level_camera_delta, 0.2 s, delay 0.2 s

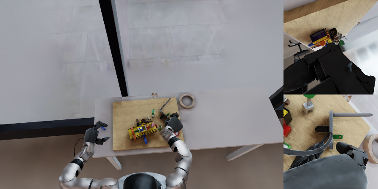R 148 1120 453, -21 76 62, 66 -35 66, 24, tips -11 61 126, -12 93 124, -47 34 57. L -221 1021 342, 87 38 31, -14 -41 90, 54, tips 30 45 122, 32 108 127, 51 33 44. Camera 1173, -2 87 49, 100 2 0

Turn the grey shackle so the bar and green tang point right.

R501506503500500499476t501509497i502493498 L500500500500500500507t500501500i500499500
